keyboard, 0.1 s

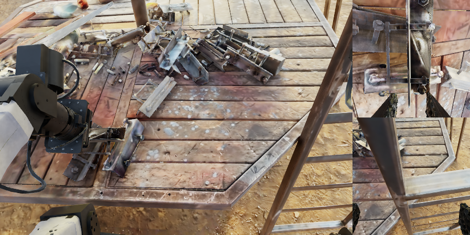R 317 255 330, 8 56 83, 99 2 -11, 94. L -230 423 328, -4 89 45, 7 -45 89, 29. Camera 561, -5 76 65, 100 7 0

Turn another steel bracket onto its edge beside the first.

L> x1
